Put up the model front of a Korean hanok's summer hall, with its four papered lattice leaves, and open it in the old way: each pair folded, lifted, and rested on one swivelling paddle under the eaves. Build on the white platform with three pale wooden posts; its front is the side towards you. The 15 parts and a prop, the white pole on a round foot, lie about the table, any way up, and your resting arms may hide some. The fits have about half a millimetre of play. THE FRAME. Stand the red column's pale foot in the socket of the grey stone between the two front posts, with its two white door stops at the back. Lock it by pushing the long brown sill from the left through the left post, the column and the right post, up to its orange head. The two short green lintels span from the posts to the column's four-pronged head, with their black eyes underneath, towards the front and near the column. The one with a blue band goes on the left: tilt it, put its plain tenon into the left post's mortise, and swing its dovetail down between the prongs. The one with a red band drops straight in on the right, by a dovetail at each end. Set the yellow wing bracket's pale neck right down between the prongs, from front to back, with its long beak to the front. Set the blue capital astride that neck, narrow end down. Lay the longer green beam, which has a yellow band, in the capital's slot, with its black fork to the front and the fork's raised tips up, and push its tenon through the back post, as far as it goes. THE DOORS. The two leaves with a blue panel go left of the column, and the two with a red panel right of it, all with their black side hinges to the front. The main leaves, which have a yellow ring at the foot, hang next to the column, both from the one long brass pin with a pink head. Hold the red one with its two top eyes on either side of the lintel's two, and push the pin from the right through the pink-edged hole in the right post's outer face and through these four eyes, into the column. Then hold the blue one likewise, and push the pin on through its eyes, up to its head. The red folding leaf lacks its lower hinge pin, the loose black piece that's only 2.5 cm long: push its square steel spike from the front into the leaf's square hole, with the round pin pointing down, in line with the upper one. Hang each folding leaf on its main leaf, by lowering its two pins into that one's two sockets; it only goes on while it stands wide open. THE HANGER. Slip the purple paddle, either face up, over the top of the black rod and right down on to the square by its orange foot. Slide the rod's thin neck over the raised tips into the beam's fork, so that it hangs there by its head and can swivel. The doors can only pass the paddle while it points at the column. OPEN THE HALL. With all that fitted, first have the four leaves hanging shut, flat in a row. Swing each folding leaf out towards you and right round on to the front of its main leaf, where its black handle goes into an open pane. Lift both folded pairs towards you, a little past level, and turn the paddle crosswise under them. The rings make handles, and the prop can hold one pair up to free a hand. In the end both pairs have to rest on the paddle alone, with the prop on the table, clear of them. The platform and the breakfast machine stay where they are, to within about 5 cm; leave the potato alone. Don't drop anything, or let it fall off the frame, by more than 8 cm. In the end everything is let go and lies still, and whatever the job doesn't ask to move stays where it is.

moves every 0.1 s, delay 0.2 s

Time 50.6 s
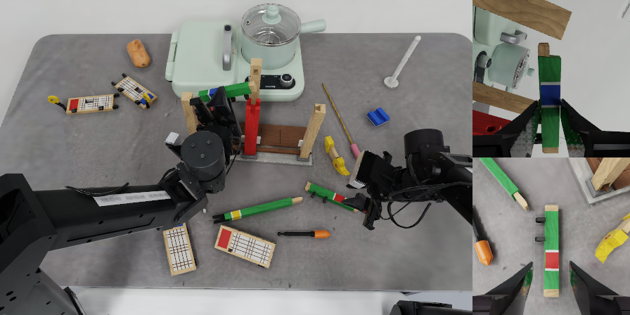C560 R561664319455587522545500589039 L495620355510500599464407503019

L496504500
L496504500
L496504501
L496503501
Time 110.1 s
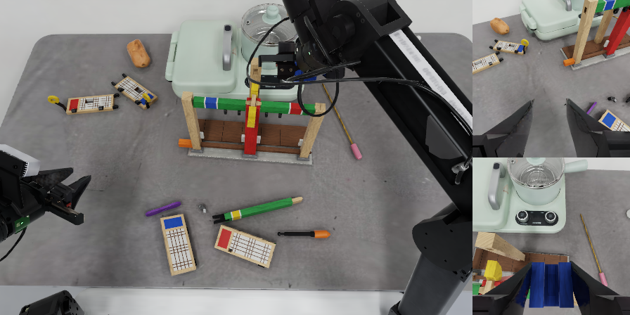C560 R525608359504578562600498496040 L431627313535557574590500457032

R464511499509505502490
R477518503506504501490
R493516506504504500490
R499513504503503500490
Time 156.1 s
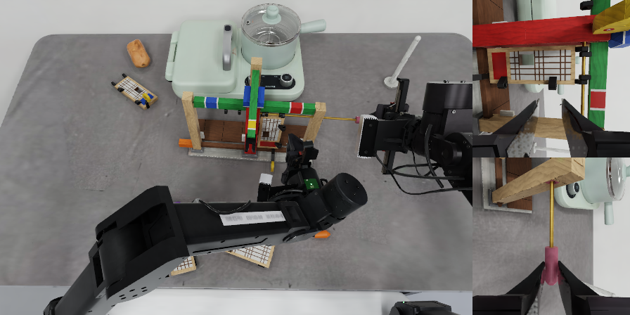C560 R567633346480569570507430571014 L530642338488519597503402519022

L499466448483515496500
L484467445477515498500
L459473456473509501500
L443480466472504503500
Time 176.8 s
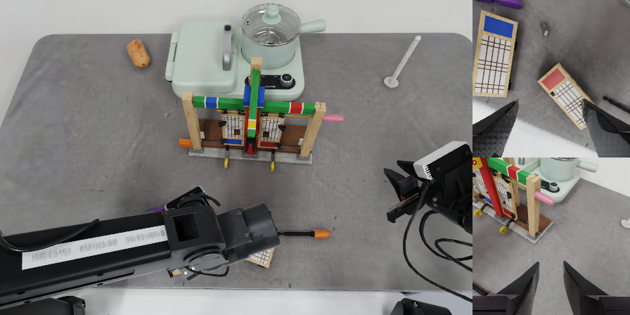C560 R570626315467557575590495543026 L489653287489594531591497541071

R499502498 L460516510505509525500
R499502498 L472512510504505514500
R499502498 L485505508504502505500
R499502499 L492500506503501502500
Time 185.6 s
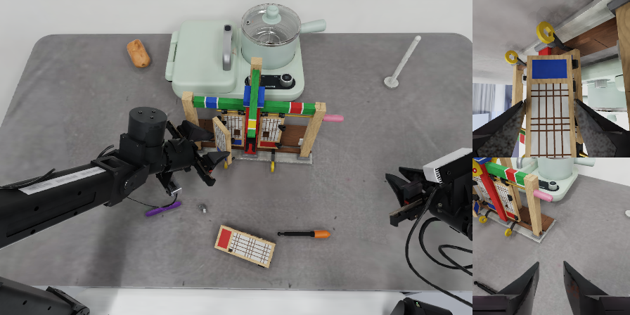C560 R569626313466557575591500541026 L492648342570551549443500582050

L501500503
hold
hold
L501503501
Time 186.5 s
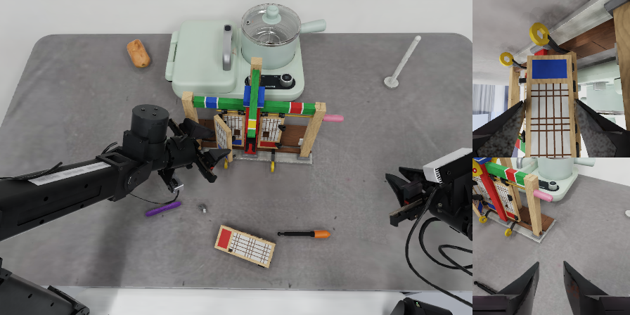C560 R569626313466557575591500541026 L493650344571551549443500582050

hold
hold
hold
hold
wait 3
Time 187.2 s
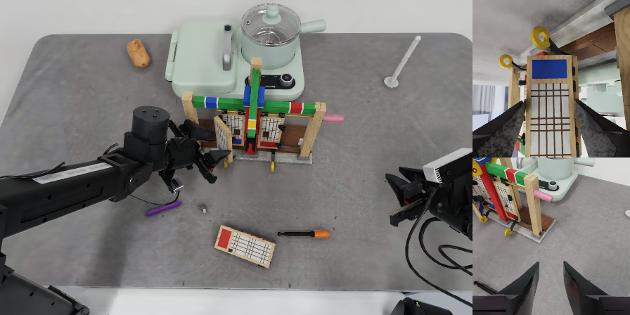C560 R569626313466557575591500541026 L493651344571551549443500582050

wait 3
L500503499
L500506499
L500508500
L500507501
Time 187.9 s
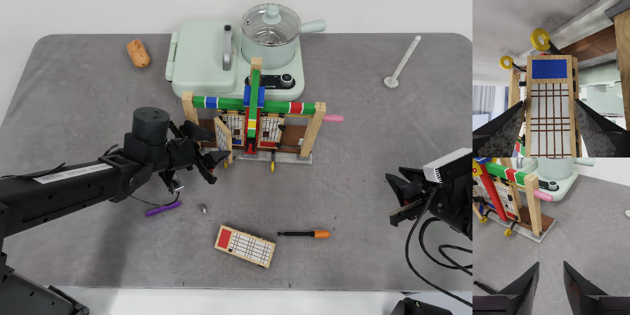C560 R569626313466557575591500541026 L493652344571551549443501582050

L500505500
L499505499
L499505499
L499505499
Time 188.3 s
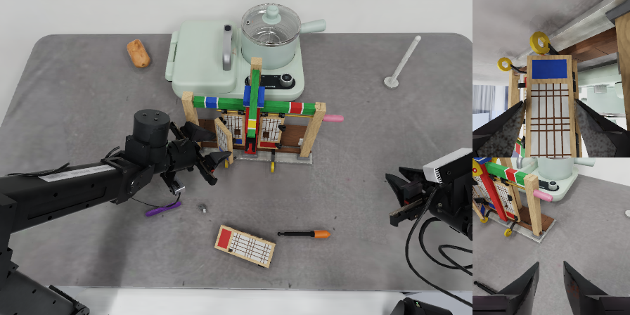C560 R569626313466557575591500541026 L493652345571550549443500582050

L499505499
L499505499
L499505499
L499504499
L499504499
L499505499
L499505499
L499504499
L499504499
L499502500498499502514
L499500500498499502514
L500500500499499502511
L500496502
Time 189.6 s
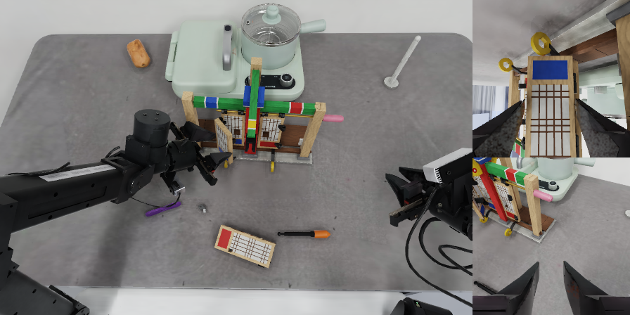C560 R569626313466557575591500541026 L493653344571551549443500582058

L492489496
L484483491
L483484482499501500500
L488489474496502500500
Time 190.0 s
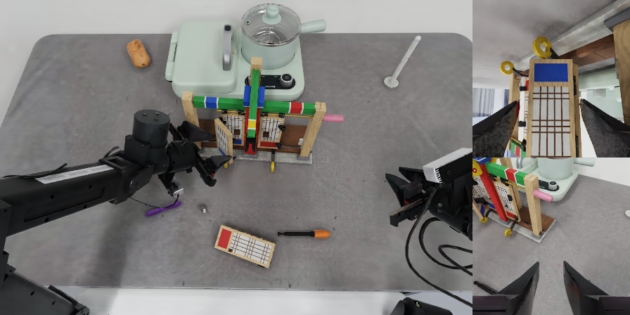C560 R569626313466557575591500541026 L490651343569552550442500581064

L500499459491503502491
L509506448487503503491
L512515438485503507482
L508519436485502510487
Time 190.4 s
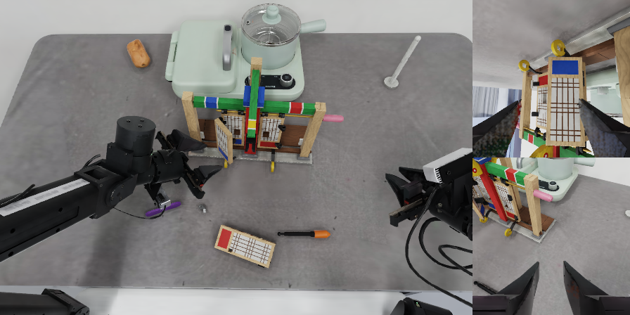C560 R569626313466557575591500541026 L490649329571557542446506584056

L507522448497503518469
L506524463508504525475
L507516497522504526475
L507506523530505525487
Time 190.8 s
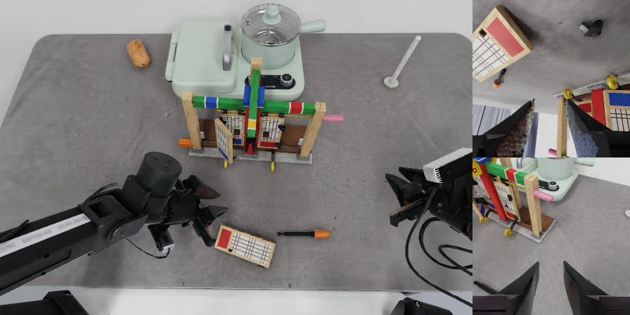C560 R569626313466557575591500541026 L494657307560573533451500587020

L510494542536505525486
L513487547539505526493
L511485547538504528500
L508483545536502529500
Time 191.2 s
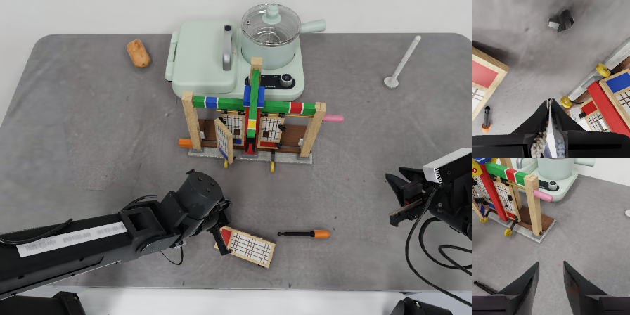C560 R569626313466557575591500541026 L498660315541573554463459583000

L505482538532500528500
L502482532528498528500
L500484523522497523500
L499485518518496520500
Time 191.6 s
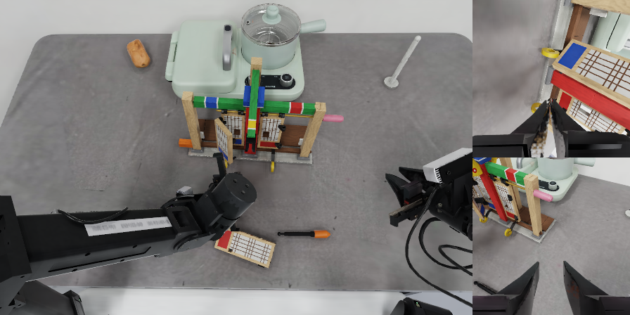C560 R569626313466557575591500541026 L502657331519553582491417556000

L498489510510497512500
L498492505505498505500
L498495502
L498495502
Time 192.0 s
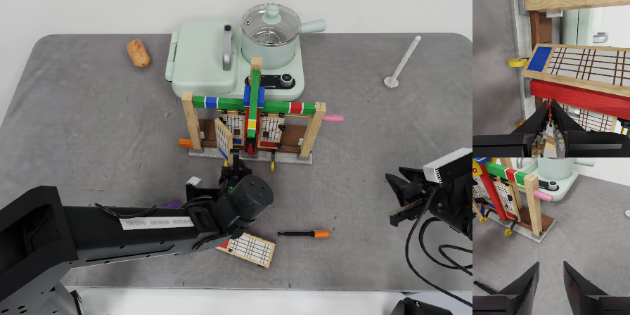C560 R569626313466557575591500541026 L502654335509544590503410543000

L498496501
L498496501
L498496501
L498496501
L498496501
L499497501
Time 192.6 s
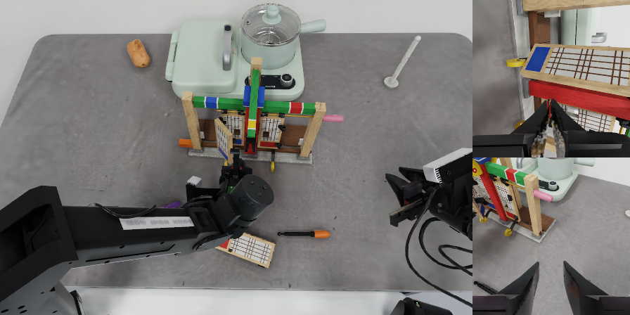C560 R569626313466557575591500541026 L502654335509543590503410543000

L499498501
L500498500
hold
hold
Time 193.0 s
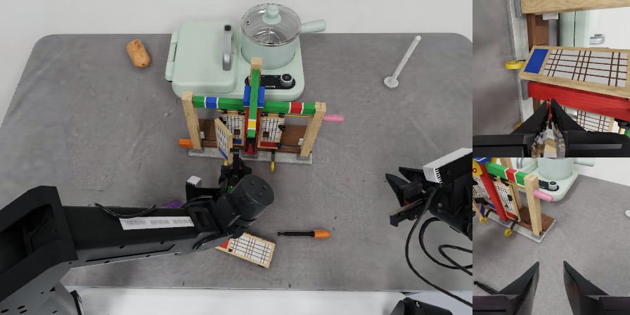C560 R569626313466557575591500541026 L502653336508542590504409542000

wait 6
L501504510
L502508519
L497511519
L492510513
L484506504
L477505497
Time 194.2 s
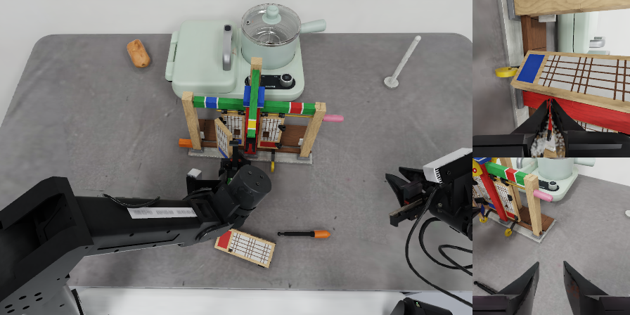C560 R569626313466557575591500541026 L500655342507542591503409542000

L474501498
L474500502
L476501508
L478501511
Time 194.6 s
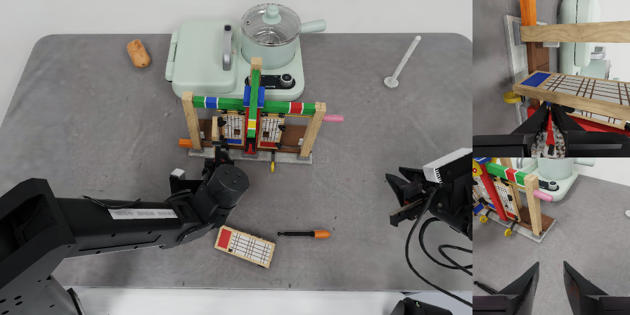C560 R569626313466557575591500541026 L491656341506542590504409542000

L482501517
L486501521
L493501520
L498501517
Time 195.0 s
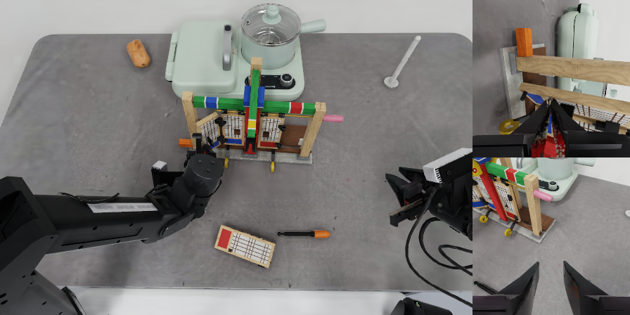C560 R569626313466557575591500541026 L482656348506542590503409542000

L501498504
L502496493
L502497492
L501501496
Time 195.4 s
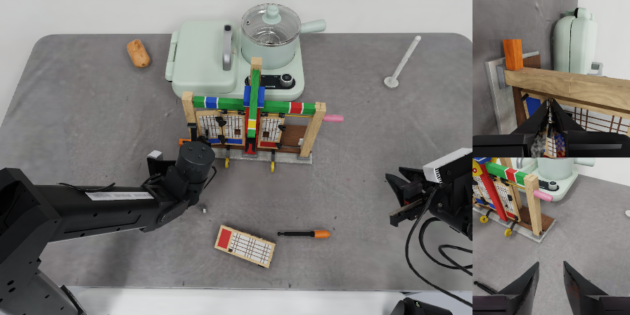C560 R569626313466557575591500541026 L481655351507542590503409542000

L499503498
L499503499
L499503499
L500502499
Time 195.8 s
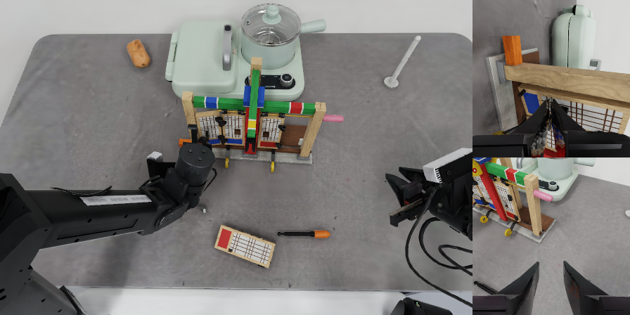C560 R569626313466557575591500541026 L481654350508542590504409542000

L500502499
L500502499
L500502499
L500502499
L500502499
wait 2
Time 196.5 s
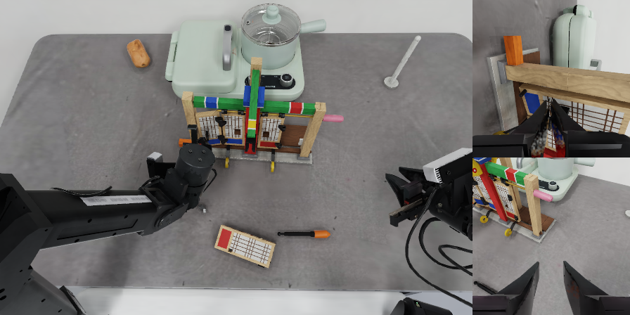C560 R569626313466557575591500541026 L481655349508542590504409542000

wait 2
L499495490
L498491479
L499493477
L500500481
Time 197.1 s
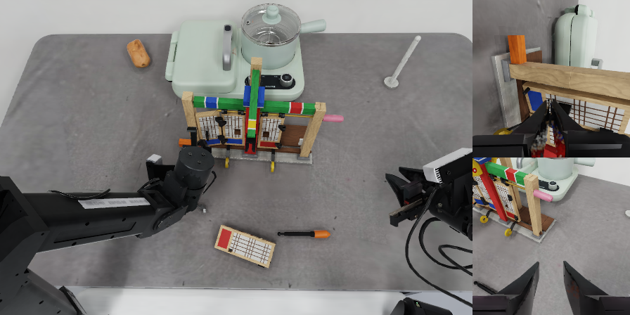C560 R569626313466557575591500541026 L481653346509542590503409542000

L499503490
L498500497
L497498500
L498499500
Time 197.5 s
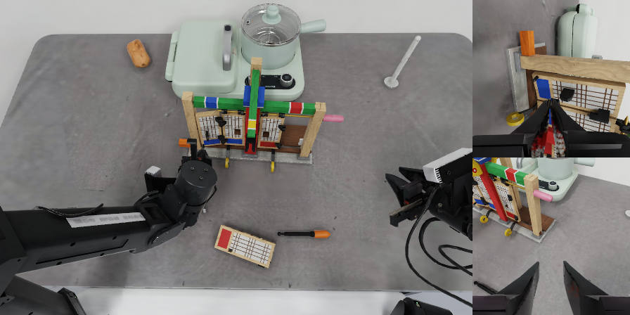C560 R569626313466557575591500541026 L482654341509543590504410543000

L498499500
L498499500
hold
L498499500
L499499501
L499499500
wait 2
L500503508
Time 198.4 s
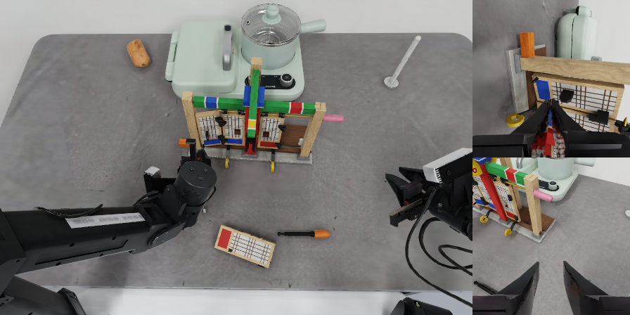C560 R569626313466557575591500541026 L481653341508542590503409542000

L501507516
L502508523501500501500
L504505524
L502501521
L501499517
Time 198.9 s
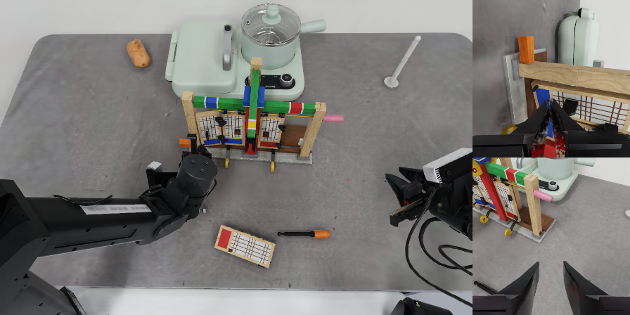C560 R569626313466557575591500541026 L481656347506542590503409542000

L501497504
L502496494
L502496493
L500499497
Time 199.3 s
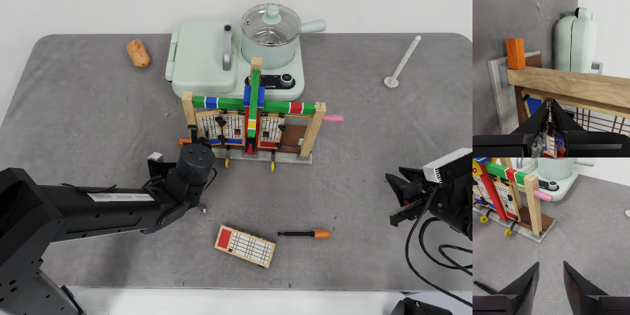C560 R569626313466557575591500541026 L481656350507542591503409542000

hold
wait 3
L499496490
L498491480
L500493478
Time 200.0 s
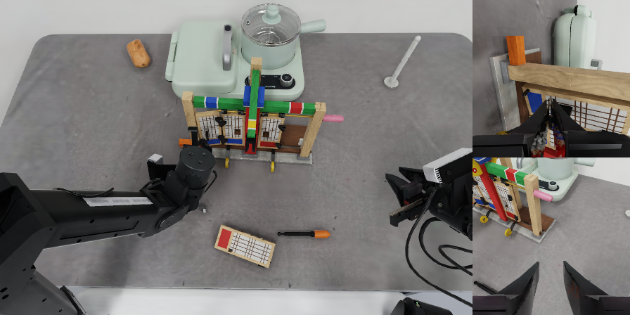C560 R569626313466557575591500541026 L481655348507542590504409542000

L501499481
L501503489
L500501496
hold
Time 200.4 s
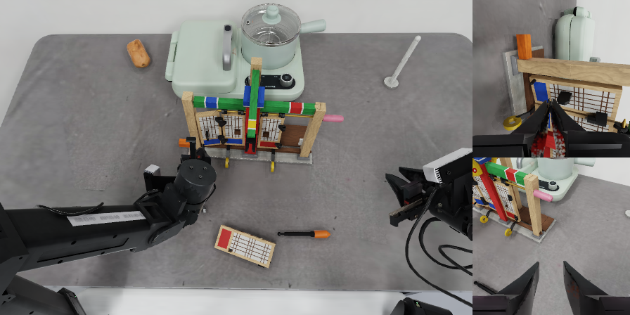C560 R569626313466557575591500541026 L481653341508542591504409542000

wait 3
L501503508
L502506516
L503508523
L504506524
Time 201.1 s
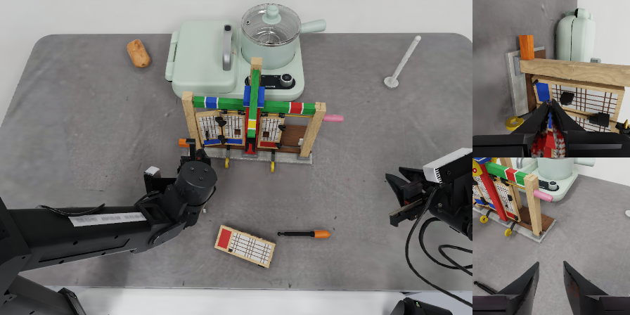C560 R569626313466557575591500541026 L481654342506542591504409542000

L503503520
L503500516
L503497504
L502495494
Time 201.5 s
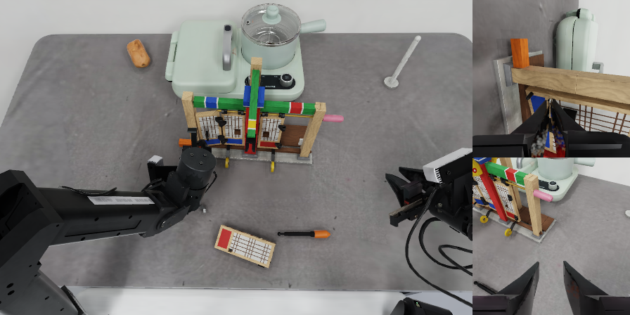C560 R569626313466557575591500541026 L481656350506542591503409542000

L502497493
L501500496
hold
hold
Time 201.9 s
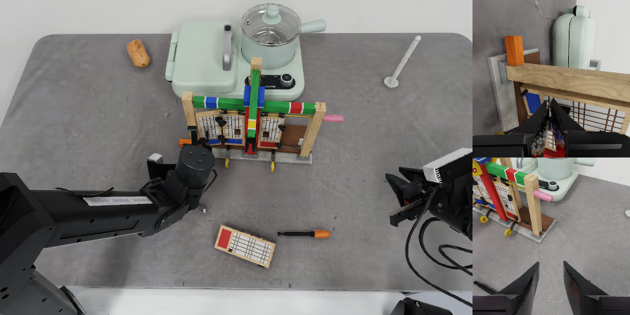C560 R569626313466557575591500541026 L481655349507541591503409541000

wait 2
L500507505
L500514509
L501511513
L504503515
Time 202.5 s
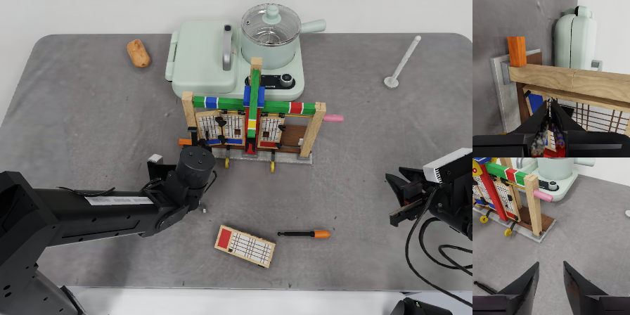C560 R569626313466557575591500541026 L480658350506542590504409542000

L504495506
L502495495
L502496493
L501499497
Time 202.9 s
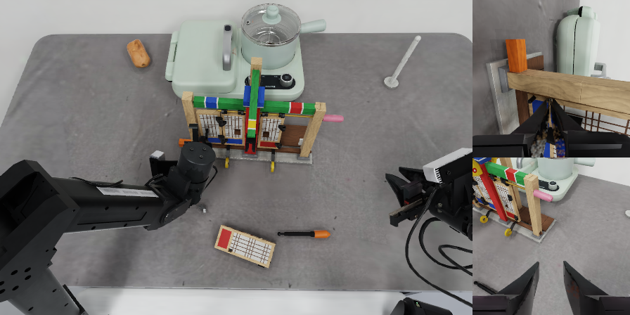C560 R569626313466557575591500541026 L481658352507542591504409542000

hold
hold
hold
hold
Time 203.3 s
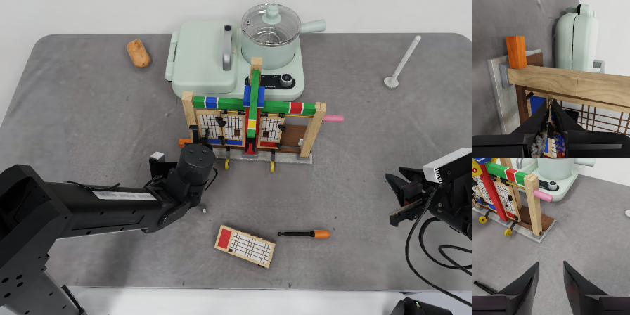C560 R569626313466557575591500541026 L481657352507542591504409542000

hold
hold
hold
hold
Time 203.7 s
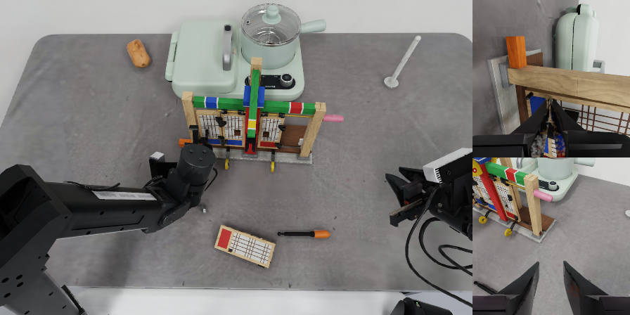C560 R569626313466557575591500541026 L481657352507542591504409542000

hold
hold
hold
hold
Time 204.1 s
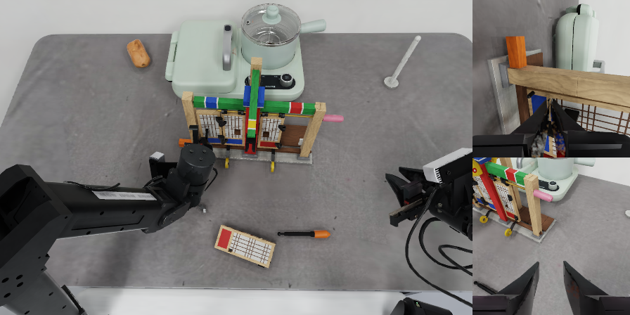C560 R569626313466557575591500541026 L481657352507542591504409542000

hold
hold
hold
hold
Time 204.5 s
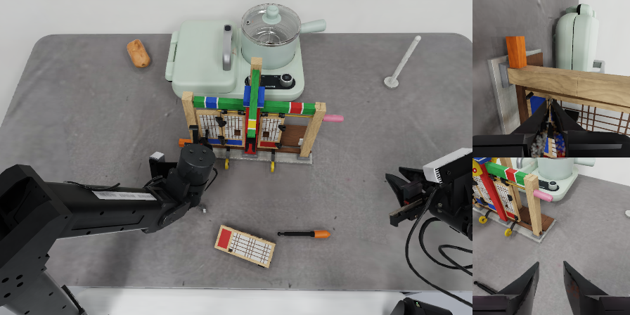C560 R569626313466557575591500541026 L481657352507542591504409542000

hold
hold
hold
hold
hold
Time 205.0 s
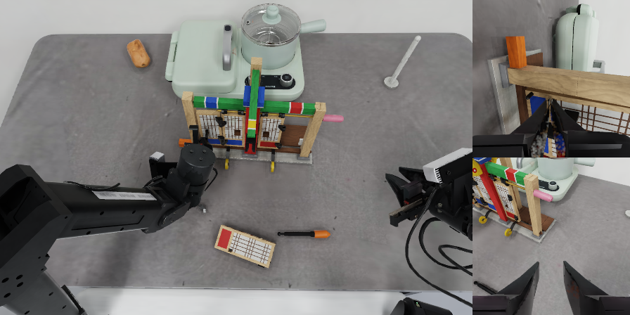C560 R569626313466557575591500541026 L481657352507542591504409542000

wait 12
L499495489
L498491479
L499485472
L499485471
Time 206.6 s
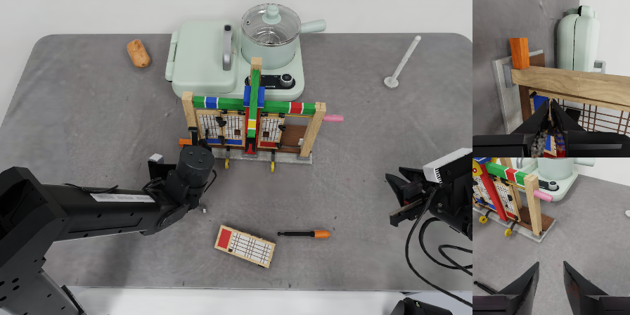C560 R569626313466557575591500541026 L481656348507542590504409542000

L499486470500500499514
L500487470499501499506
L509490463492508497515
L517493457486515496511
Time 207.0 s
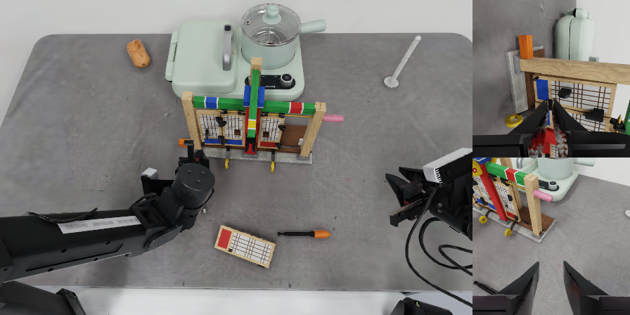C560 R569626313466557575591500541026 L481651337509542590504409542007

L525503445478521494531
L529510438474523494523
L530517434471522495535
L530520434470521496524
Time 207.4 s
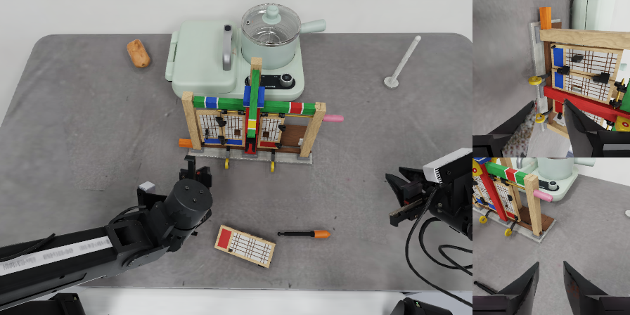C560 R569626313466557575591500541026 L488650318530559575510420560038

L529520440471517497523
L528518445472515497512
L521514460479510498506
L516509472485507499500
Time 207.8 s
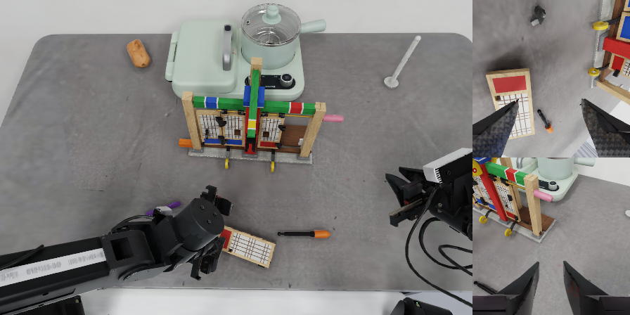C560 R569626313466557575591500541026 L498658296545580540524446580072

L510502486493503499500
L507499493496502498500
L504497496
L504497497
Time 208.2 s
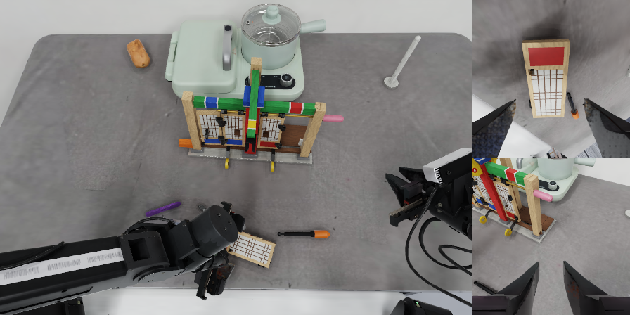C560 R569626313466557575591500541026 L501662289547584527529456585072

L504497497
L505497497498501499500
L504497498
L503497498
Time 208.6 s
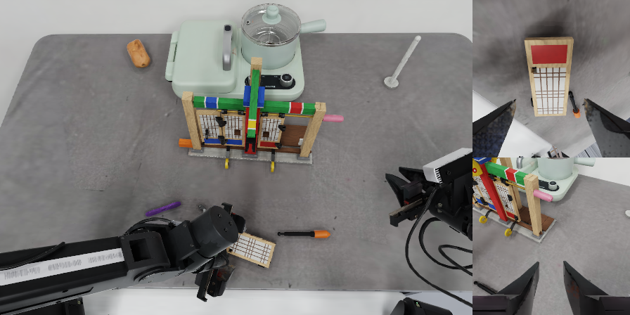C560 R569626313466557575591500541026 L502662289547584526529457585072

L502497498
L502497499
L502497499
L503497499
L503497499
L502497499
L503496499
L503496499
L503496499
L502497499
L502497499
L502497499
L502497499
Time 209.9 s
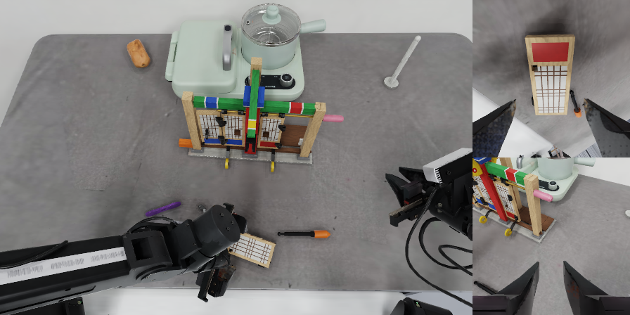C560 R569626313466557575591500541026 L502662288547585525530458586072

L506504502
L511512504
L514516506
L515517506
L512513505
